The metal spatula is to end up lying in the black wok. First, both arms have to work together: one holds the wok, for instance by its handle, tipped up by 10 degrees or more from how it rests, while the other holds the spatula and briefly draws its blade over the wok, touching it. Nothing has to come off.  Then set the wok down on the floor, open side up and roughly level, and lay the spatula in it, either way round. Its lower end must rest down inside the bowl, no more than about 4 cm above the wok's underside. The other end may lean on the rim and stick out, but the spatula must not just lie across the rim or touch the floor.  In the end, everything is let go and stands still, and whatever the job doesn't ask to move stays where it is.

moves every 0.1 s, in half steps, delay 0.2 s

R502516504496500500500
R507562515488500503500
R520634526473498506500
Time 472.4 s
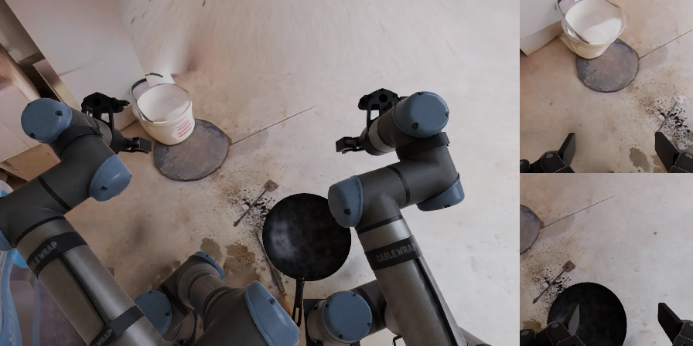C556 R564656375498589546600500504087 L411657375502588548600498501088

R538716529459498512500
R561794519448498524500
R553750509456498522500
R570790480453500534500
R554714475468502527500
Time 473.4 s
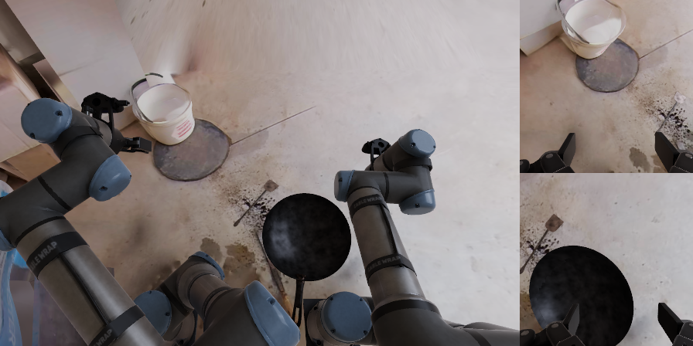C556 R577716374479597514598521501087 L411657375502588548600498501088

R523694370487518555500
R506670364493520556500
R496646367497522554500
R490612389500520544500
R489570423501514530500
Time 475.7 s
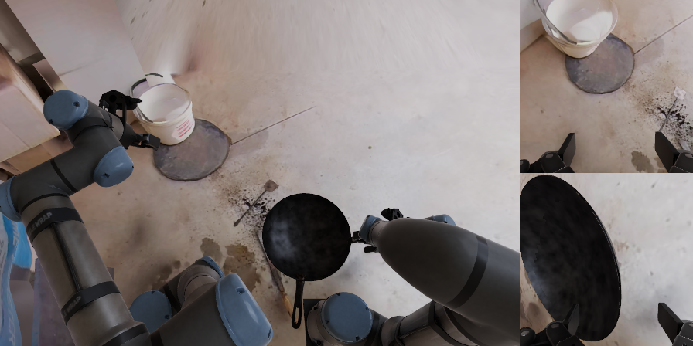C556 R581758345441580511578560485087 L413670389507590542599497490088

L651730632480540504500
L630690600484532505500
L669728591481538506500
L631672560486528505500
L668710549483532509500
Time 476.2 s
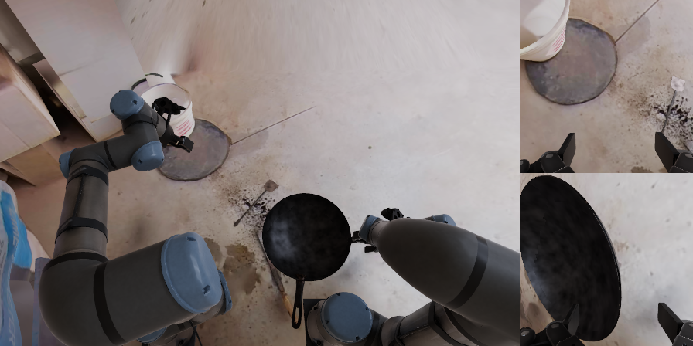C556 R581758345441580511578560485087 L430700410513594531596496472088

L632660532487524507500
L669702517487530509500
L632656505489524507500
L666694488489530509500
L684718466487532511500
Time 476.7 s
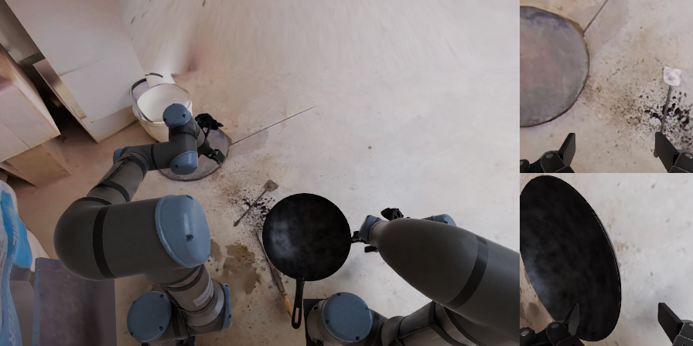C556 R581758345441580511578560485087 L452728417514597521591497458088

L652678465491526509500
L657688447491528511500
L646678434491526511500
L632664431493524511500
L606632439493520509500
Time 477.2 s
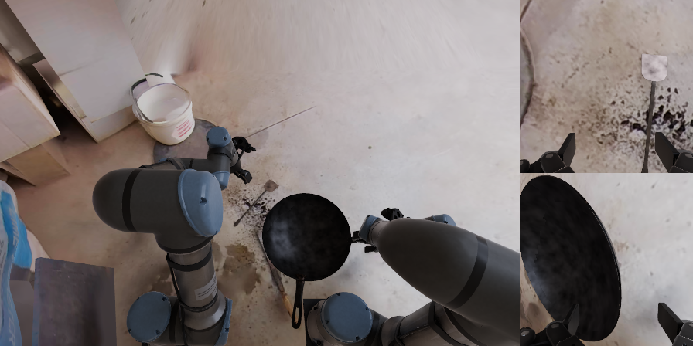C556 R581758345441580511578560485087 L476756414511598514584498445088

L570592456495514506500
L541554471498508504500
L521530484
L511516491
L504508496
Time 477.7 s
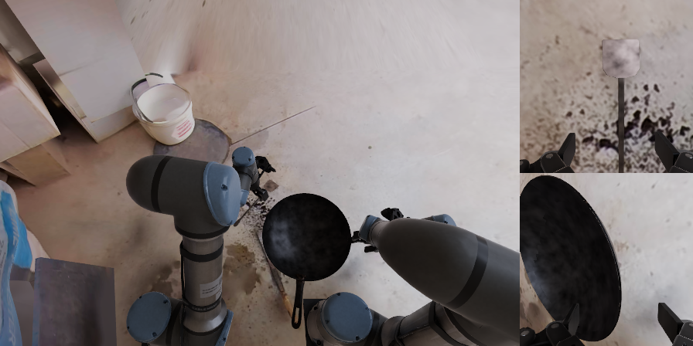C556 R581758345441580511578560485087 L490773406508599510578500438088

L502504498
hold
hold
hold
hold
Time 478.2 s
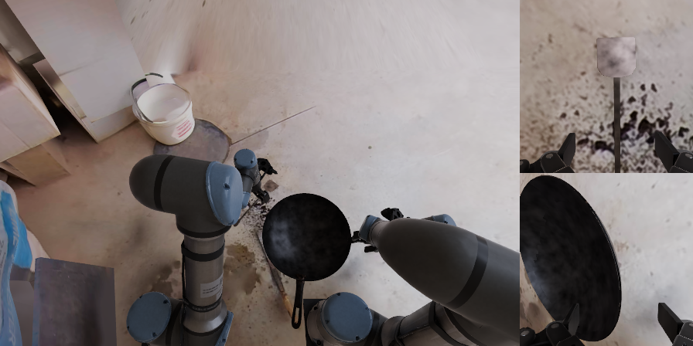C556 R581758345441580511578560485087 L491775405508599510578500437088

R496508502500500500476 L500506498500500500469
R494516505500500500476 L502512498500500500469
R489522507500498500476 L502516496500500500469
R489522507 L504516496
R489522507500498500467 L504516498500500500460
R490520505500498500477 L504516498500500500469
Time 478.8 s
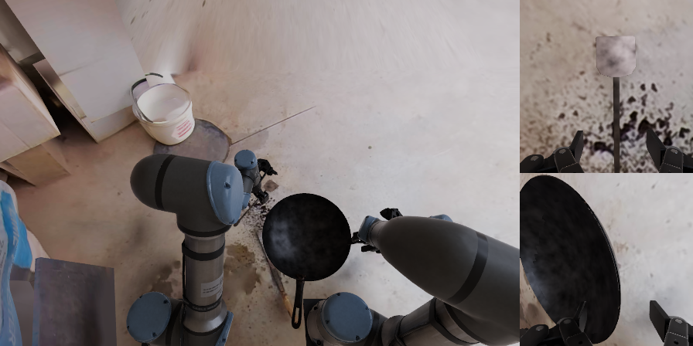C556 R581759346441580511578560485068 L491776405508599510578500437065

R490520505500500500476 L502516498500500500470
R490520505500500500477 L502516498500500500470
R490518505500500500491 L502514498500500500485
R492516503 L502512498
R492514503 L502510498
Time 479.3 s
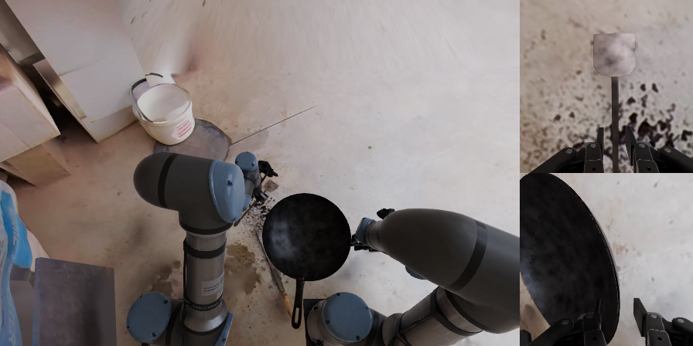C556 R579762347441580511579560486040 L492778404508599510578500437027

R492512503 L500510498
R492512501 L500510500
R492512501 L500510500
R492510501 L500508500
R492510501 L500508500
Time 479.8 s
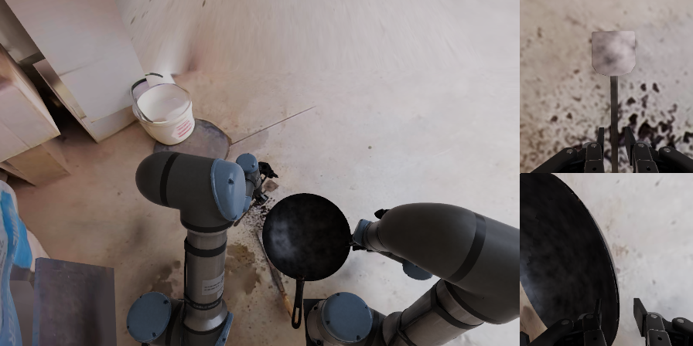C556 R578764347441580511579560486040 L492780404508599510578500437026

R492510501 L500506500
R492508501 L500506500
R494508501 L500506500
R494508501 L500506500
R494508499 L500506500
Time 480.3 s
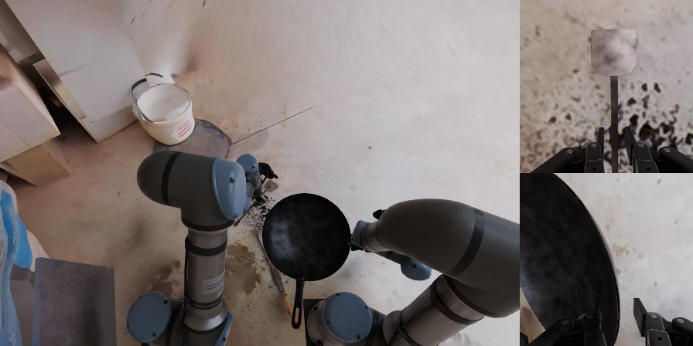C556 R577766348441580511579560486040 L492781404508599510578500437026

R494508499 L500506500
R494506499 L500506500
R494506499 L500506500
R494506501 L500506500
R494508501 L500506500
